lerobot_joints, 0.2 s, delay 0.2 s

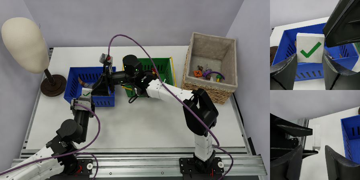R joints 46 111 86 18 -50 17, 271 178 264, -11 99 -7, 92 7 -38, 39. L joints -50 30 15 21 -47 16, 248 216 234, 100 -4 9, -3 -98 -20, 42. Camera -162 3 941, 53 0 -85, -1 -100 0
{"right_j1.pos": 45.7, "right_j2.pos": 111.4, "right_j3.pos": 86.4, "right_j4.pos": 18.0, "right_j5.pos": -49.7, "right_j6.pos": 17.0, "right_grip.pos": 40, "left_j1.pos": -50.0, "left_j2.pos": 29.6, "left_j3.pos": 15.3, "left_j4.pos": 21.1, "left_j5.pos": -47.1, "left_j6.pos": 16.0, "left_grip.pos": 43}

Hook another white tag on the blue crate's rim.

{"right_j1.pos": 47.0, "right_j2.pos": 114.1, "right_j3.pos": 88.7, "right_j4.pos": 17.8, "right_j5.pos": -48.1, "right_j6.pos": 17.2, "right_grip.pos": 41, "left_j1.pos": -50.0, "left_j2.pos": 29.6, "left_j3.pos": 15.3, "left_j4.pos": 20.9, "left_j5.pos": -47.1, "left_j6.pos": 16.0, "left_grip.pos": 0}
